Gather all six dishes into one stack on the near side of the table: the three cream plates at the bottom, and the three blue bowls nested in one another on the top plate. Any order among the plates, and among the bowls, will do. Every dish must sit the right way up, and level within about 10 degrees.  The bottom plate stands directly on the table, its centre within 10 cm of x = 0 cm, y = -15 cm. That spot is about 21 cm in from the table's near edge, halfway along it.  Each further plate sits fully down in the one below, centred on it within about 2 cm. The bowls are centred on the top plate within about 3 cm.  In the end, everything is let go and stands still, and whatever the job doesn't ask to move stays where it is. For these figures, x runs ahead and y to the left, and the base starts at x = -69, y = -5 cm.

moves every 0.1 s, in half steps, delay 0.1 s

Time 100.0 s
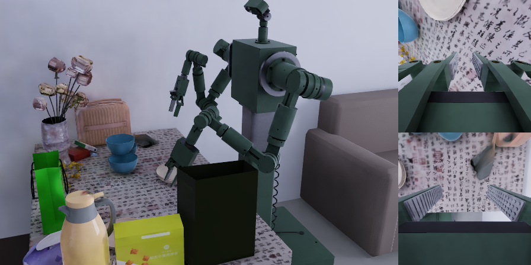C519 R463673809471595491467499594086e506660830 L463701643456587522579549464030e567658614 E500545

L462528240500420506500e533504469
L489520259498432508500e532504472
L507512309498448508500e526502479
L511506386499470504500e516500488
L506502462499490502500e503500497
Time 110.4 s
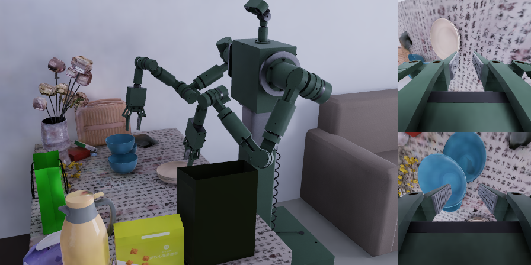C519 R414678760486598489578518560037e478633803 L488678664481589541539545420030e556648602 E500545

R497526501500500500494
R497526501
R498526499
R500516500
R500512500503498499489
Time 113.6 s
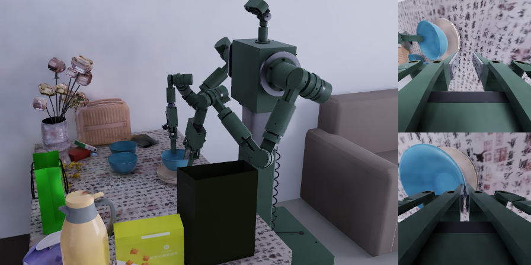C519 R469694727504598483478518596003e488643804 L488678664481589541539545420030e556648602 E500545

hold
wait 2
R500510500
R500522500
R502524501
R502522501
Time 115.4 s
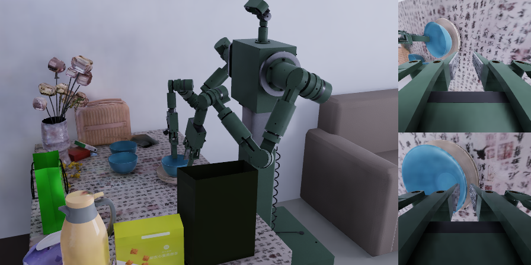C519 R469698728504598483478517596022e488644805 L488678664481589541539545420030e556648602 E500545

R481430513500514500515
R467418519500528500512
R480452510498516499509
R496490501
hold
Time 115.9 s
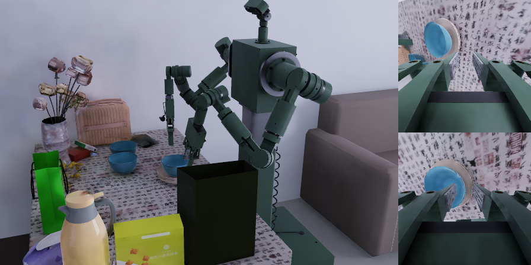C519 R465684730502598482490518598036e484640803 L488678664481589541539545420030e556648602 E500545

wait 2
R487504500502506501500e497496501
R455512502502524501500e488490505
R417522509503544499500e480482510
R384528520503558497500e474474515
R363528534501566498500e472470516
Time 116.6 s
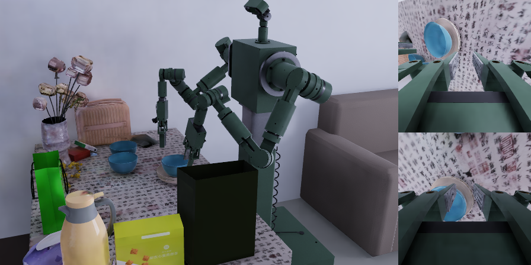C519 R448689732498599484521516596036e481636805 L488678664481589541539545420030e556648602 E500545

R359526545499568502500e473470519
R372522551501564503500e474472517
R398514549501550503500e479476512
R439506533499528502500e489486509
R479502514499510502500e496496505
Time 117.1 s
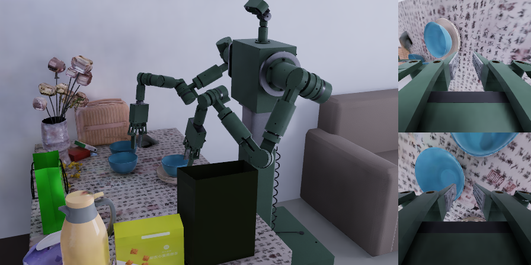C519 R418694744489599487565517574036e475630808 L488678664481589541539545420030e556648602 E500545

R495500503
hold
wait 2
R499510497500500500495
R498522493500500500495
R500526494501500498495
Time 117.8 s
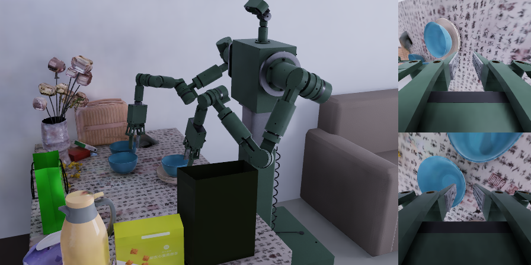C519 R417697743488598487566518573031e475630809 L488678664481589541539545420030e556648602 E500545

R500526494
R499516496
R498516499
R499524497e514514490
R501514498e512514489
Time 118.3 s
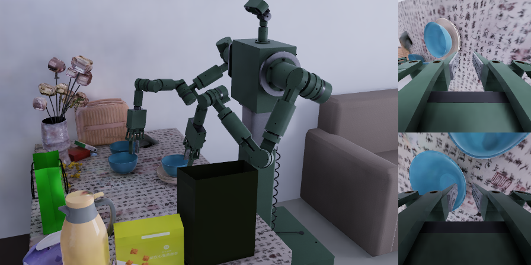C519 R416702742488599488566517573031e476631807 L488678664481589541539545420030e556648602 E500545

R501512496500500500488
R499518497500500500488
R500514500500500500485
R500508500500500500494
R500504500500500500485
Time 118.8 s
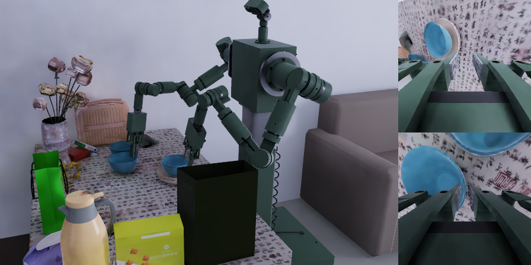C519 R416705742488598487566517573010e478633805 L488678664481589541539545420030e556648602 E500545

R500502500500500500490
hold
hold
hold
R500478500
R500456500
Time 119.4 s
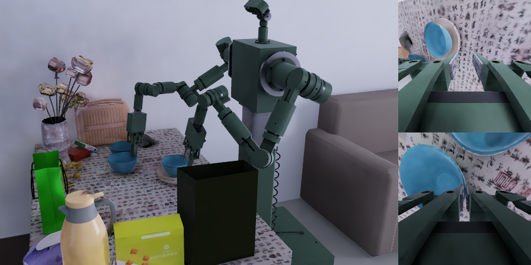C519 R417704742488599487566517573004e478633806 L488678664481589541539545420030e556648602 E500545

R518438502
R538424506
R556428510
R572432511e518526502
R580436511e523528493
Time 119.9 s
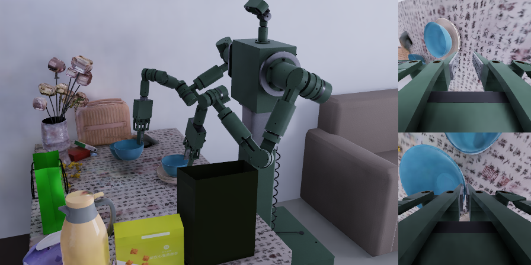C519 R429685745488599488566517573004e478633808 L488678664481589541539545420030e556648602 E500545

R584438508
R545466504
R507494498
hold
hold
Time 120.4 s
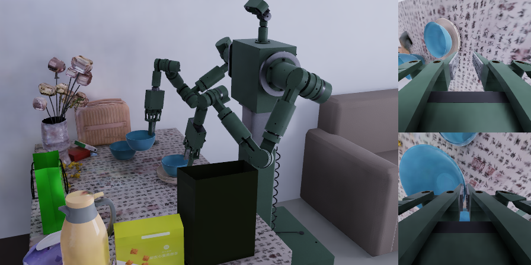C519 R440677746488598487566517573004e482637805 L488678664481589541539545420030e556648602 E500545

R545504470500484500496e511506487
R648506413500450500496e535520457
R723502389500428500496e554526436
R683498422500442500496e546518448
R574498471500476500496e519506479
R512500495
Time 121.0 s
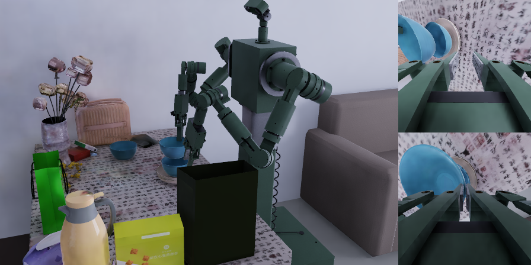C519 R478678727495599484529517594004e489641796 L487678664481589541539545420030e556648602 E500545

hold
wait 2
R500512500
R500524500
R500526500
R500526500
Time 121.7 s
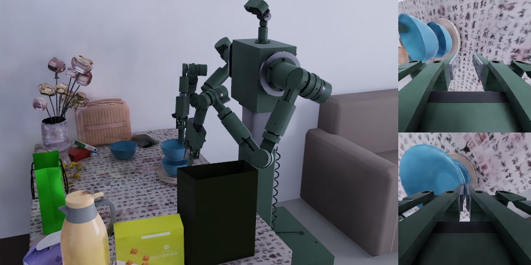C519 R478682726495598484529517594004e491643797 L487678664481589541539545420030e556648602 E500545

R501524503
R501524503
R500526500
R500526500
R499526502
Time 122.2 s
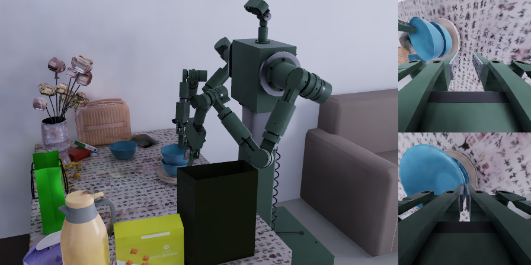C519 R478688726495598484529517594004e492646800 L487678664481589541539545420030e556648602 E500545

R499524502
R500522500
R500522500
R499516502
R499510502
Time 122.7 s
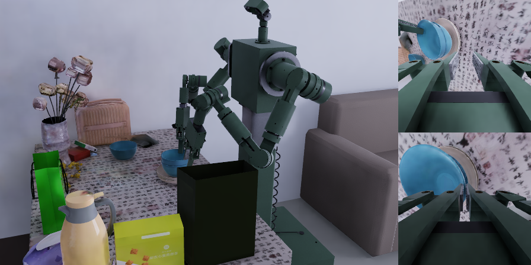C519 R478694727495598484529517594004e494648803 L487678664481589541539545420030e556648602 E500545

R500506500500500500519
R500502500500500500519
R500500500500500500516
hold
hold
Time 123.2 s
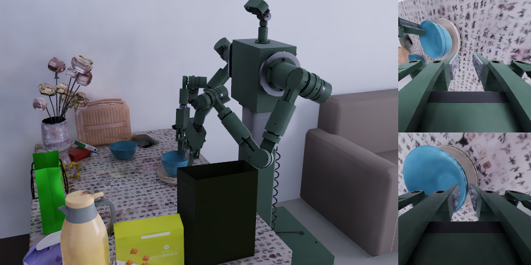C519 R478695727495598484529517594021e494647803 L487678664481589541539545420030e556648602 E500545

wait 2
R503474505500500500507
R503448509500500500507
R490430518498514499515
R479418527498528499512
R487452513499516502508
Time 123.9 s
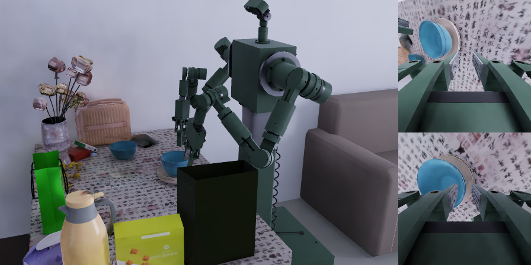C519 R476681732493599484540517590035e492645801 L487678664481589541539545420030e556648602 E500545

R498490499
hold
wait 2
R470506509499508497500e494500511
R394522542499532497500e484502537
R314540596499556497500e475502565
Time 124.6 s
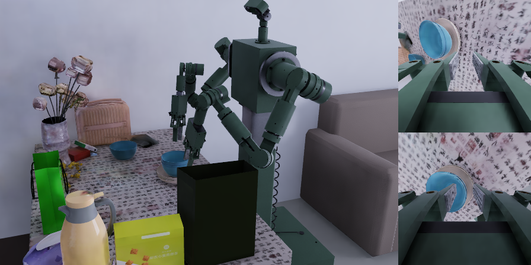C519 R465682735492598484551518584036e489644804 L487678664481589541539545420030e556648602 E500545

R275552652501568498500e471502585
R283554693502568501500e474498586
R332546690502556501500e484498577
R406530629502534501500e491498548
R470510549502512501500e498500518
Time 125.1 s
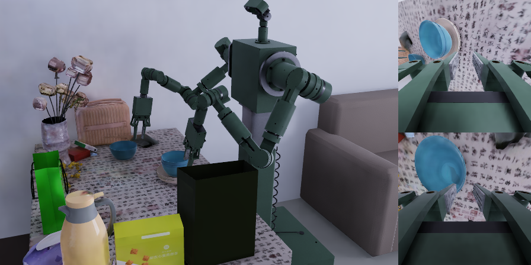C519 R416694778485598491587518547036e484644821 L487678664481589541539545420030e556648602 E500545

R498502508
hold
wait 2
R498512499500500500495
R495524496500500500495
R497526497
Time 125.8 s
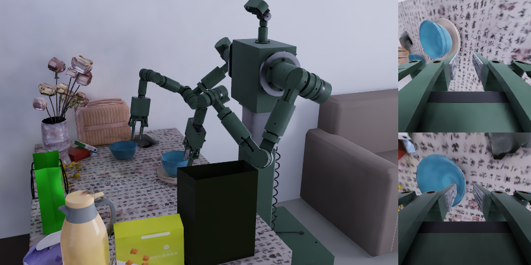C519 R415698779484598492587517546031e484644823 L487678664481589541539545420030e555648602 E500545

R499524497
R496526499
R496526499
R498514499
R498512499500500500488
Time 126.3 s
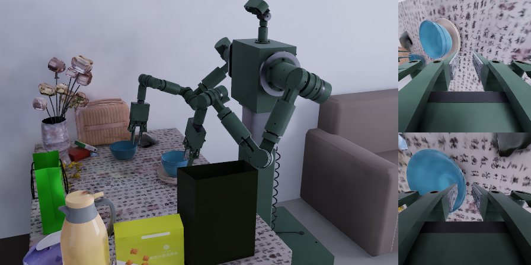C519 R414703779485598492587517546030e486646823 L487678664481589541539545420030e555648602 E500545

R499518497500500500488
R501514498500500500484
R500508500500500500494
R500504500500500500486
R500502500500498500491
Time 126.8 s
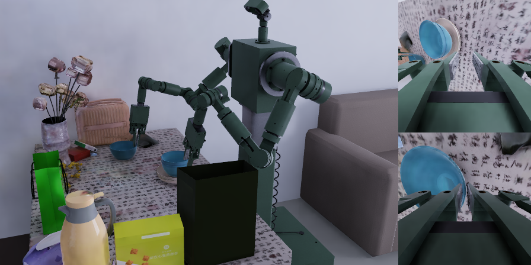C519 R414706779484598492587518546004e486646823 L487678664481589541539545420030e555648602 E500545

hold
hold
hold
R500478500
R500456500
R507432492500486500496
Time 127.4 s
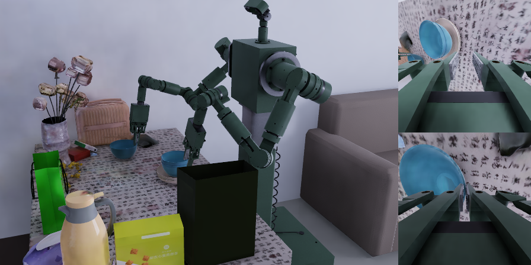C519 R414701779485599492587517546004e485644822 L487678664481589541539545420030e555648602 E500545

R515416486500472500496
R527412473499470502496
R539412462499470502496
R522452478499484502496
R502490494
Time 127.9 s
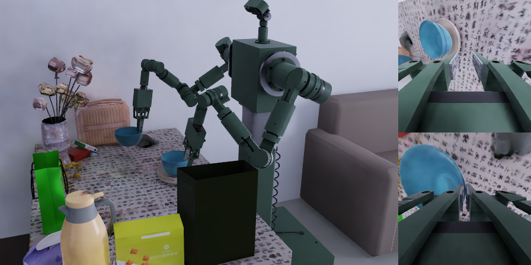C519 R421681772486598489574518565004e480639819 L487678664481589541539545420030e555648602 E500545

hold
hold
R515492471498488499496e497496491
R559478399496460501496e495488471
R617464336497430503496e494480448
R668460320499410504496e496474432
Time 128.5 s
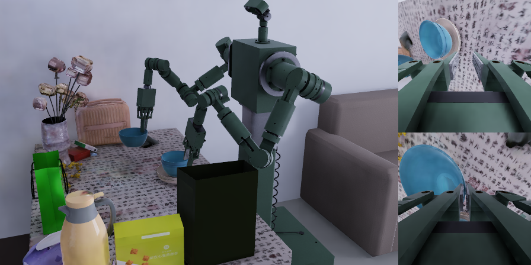C519 R436677752490598483550520584004e479637814 L487678664481589541539545420030e555648602 E500545

R695470348502408501496e501472431
R679484399504422499496e502476442
R614492450504450501496e503486465
R540498486502482501496e502494488
R505500497
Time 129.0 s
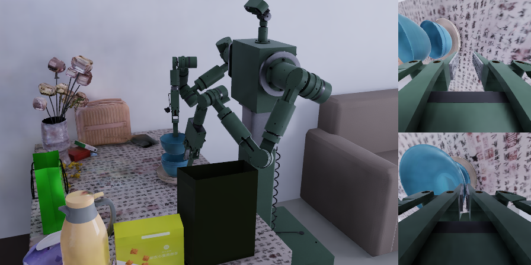C519 R472673728501598483495517598004e479632801 L487678664481589541539545420030e556648602 E500545

hold
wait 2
R500510500
R500522500
R500528500
R500528500e518526502
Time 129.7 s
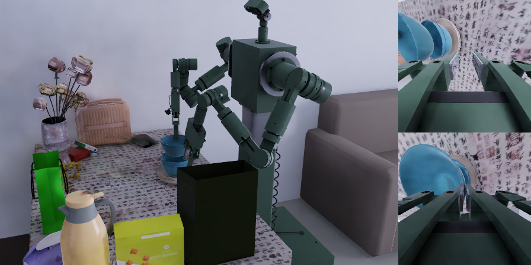C519 R472676727501598483495517598004e480634802 L487678664481589541539545420030e556648602 E500545

R501524503e520524498
R504524501
R500526500
R500526500
R502526501
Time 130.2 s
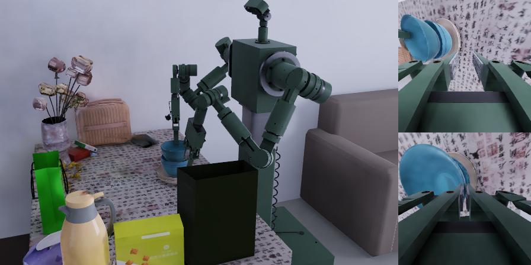C519 R472683727501598483495517598004e484638803 L487678664481589541539545420030e556648602 E500545

R501524503
R499522502
R500522500
R502516501
R500510500
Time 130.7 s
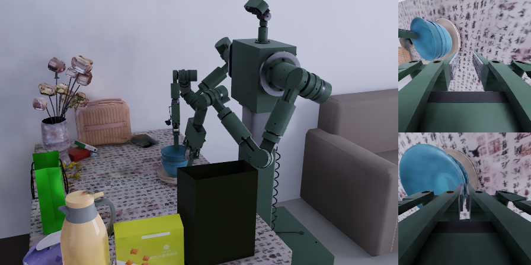C519 R472689728501598483495517598004e485641805 L487678664481589541539545420030e556648602 E500545

R500506500500500500519
R500502500500500500519e507506498
R500500500500500500516
hold
hold
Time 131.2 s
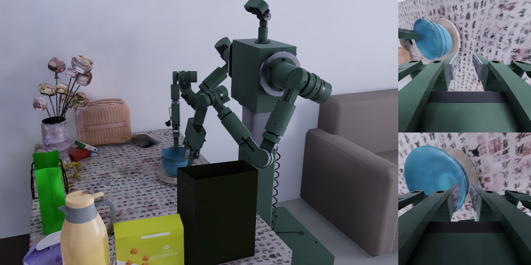C519 R472690727501598483495517598021e486641805 L487678664481589541539545420030e556648602 E500545

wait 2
R501474504500500500507
R499448510500500500507
R491430522499500502515
R485420535499500502512
R473424552498500499508
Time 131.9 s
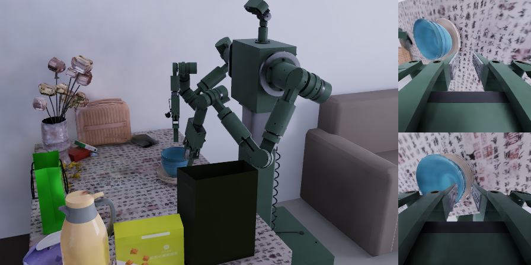C519 R470673735501599483495517598035e482637804 L487678664481589541539545420030e556648602 E500545

R464430566
R478462537e491492503
R494492504e505502491
hold
hold
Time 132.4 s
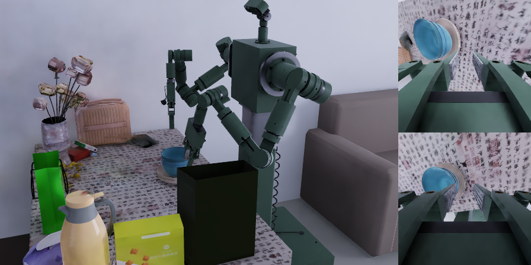C519 R466667741501598482495518598036e479634806 L487678664481589541539545420030e556648602 E500545

hold
hold
hold
hold
hold
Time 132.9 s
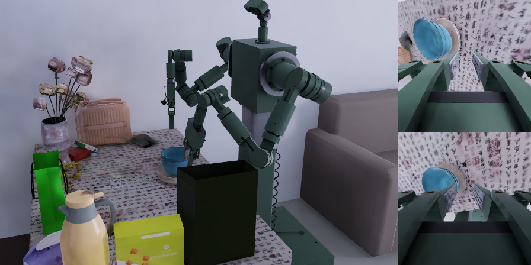C519 R466667741501598482495518598036e479634806 L487678664481589541539545420030e556648602 E500545

hold
hold
hold
hold
hold
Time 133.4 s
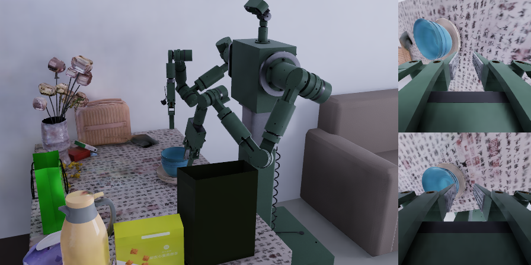C519 R466667741501598482495518598036e479634806 L487678664481589541539545420030e556648602 E500545

hold
hold
hold
hold
hold
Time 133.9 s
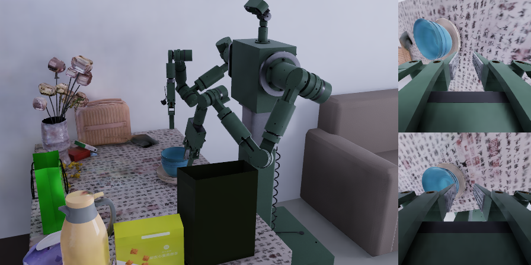C519 R466667741501598482495518598036e479634806 L487678664481589541539545420030e556648602 E500545

done
